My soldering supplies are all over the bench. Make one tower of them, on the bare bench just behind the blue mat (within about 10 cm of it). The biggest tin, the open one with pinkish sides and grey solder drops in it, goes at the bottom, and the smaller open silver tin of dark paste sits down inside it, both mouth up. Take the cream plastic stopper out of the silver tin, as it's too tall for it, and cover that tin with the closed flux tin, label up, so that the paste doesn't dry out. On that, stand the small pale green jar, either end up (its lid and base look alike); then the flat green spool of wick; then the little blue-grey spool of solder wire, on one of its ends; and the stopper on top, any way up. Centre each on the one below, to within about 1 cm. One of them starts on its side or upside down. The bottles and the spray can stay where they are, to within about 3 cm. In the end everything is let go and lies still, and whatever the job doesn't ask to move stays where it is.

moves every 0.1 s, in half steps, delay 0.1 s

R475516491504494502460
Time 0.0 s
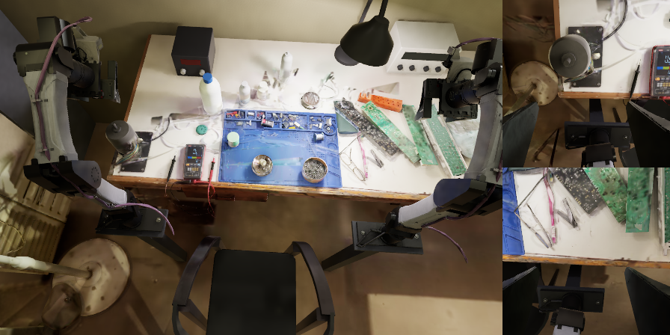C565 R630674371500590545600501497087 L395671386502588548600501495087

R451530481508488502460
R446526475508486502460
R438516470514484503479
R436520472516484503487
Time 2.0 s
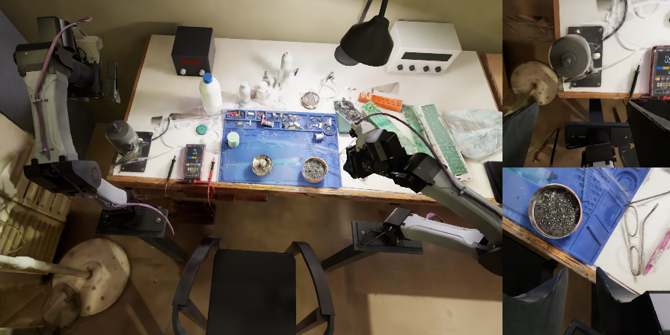C565 R576709349466573559589504546028 L395671386502588548600501495087

R443536479514494503500
R447540483512494503500
R453538487512494501500
R467528490510498499500
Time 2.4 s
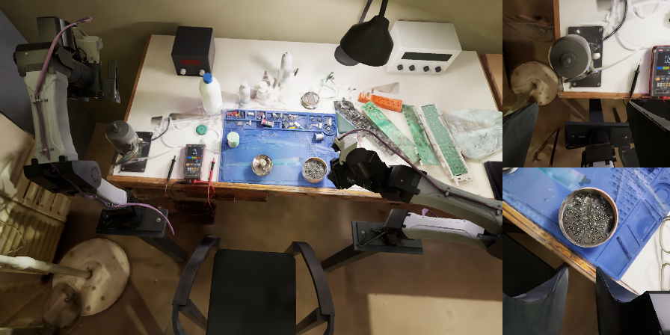C565 R564716345459568560584503554028 L395671386502588548600501495087

R476524499508500500500
R478520507508500500500
R483520509
R484518507
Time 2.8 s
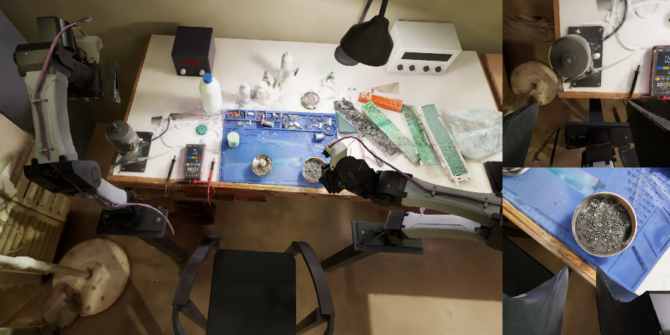C565 R559721345458566562583502555028 L395671386502588548600501495087

R488514505
R488512505504498500500
R488510505
R488510503
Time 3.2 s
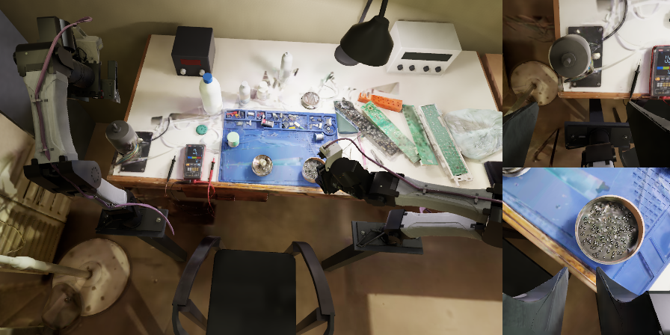C565 R557724346457566562583502555028 L395671386502588548600501495087

R488510503504496500500
R492506500
R496502500
hold
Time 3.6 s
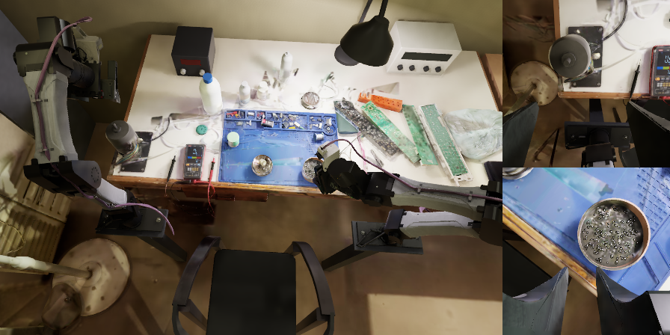C565 R556726346457565562583502555028 L395671386502588548600501495087

hold
hold
hold
hold
hold
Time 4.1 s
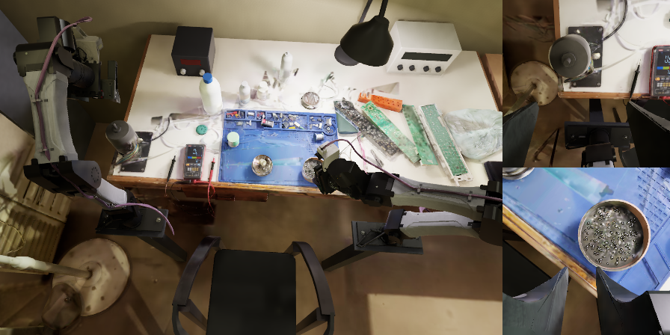C565 R555726346457565562583501556028 L395671386502588548600501495087

hold
R489514511
R479528521502502498500
R487528517
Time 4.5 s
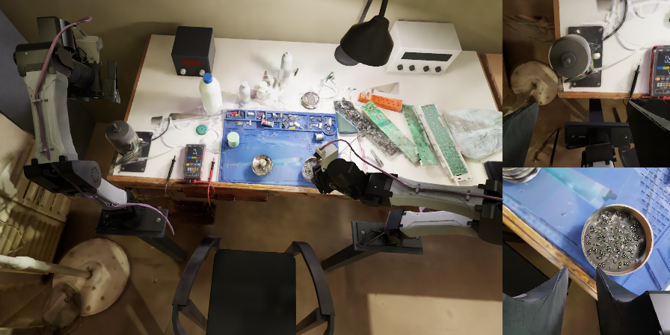C565 R553726347455564563582501557028 L395671386502588548600501495087

R495528518
R491520525
R491524525
R499520518
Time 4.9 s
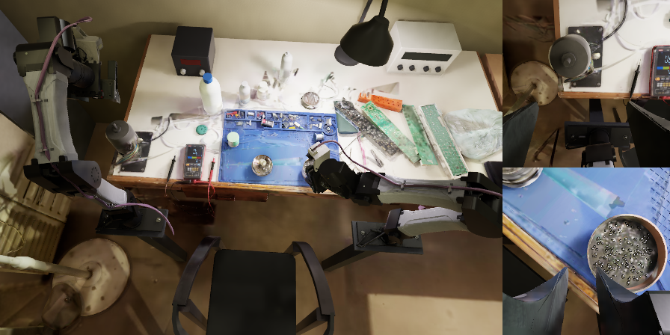C565 R550731349456564563582500558028 L395671386502588548600501495087

R501514514
R499512514
R497514516
R497516514
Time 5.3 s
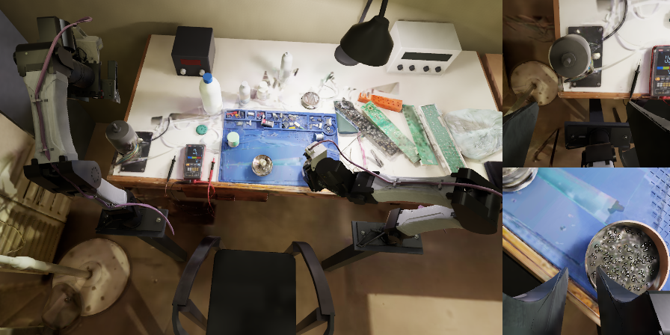C565 R549733352457564564582499557028 L395671386502588548600501495087

R497516512
R497514512
R499510510
R500506508
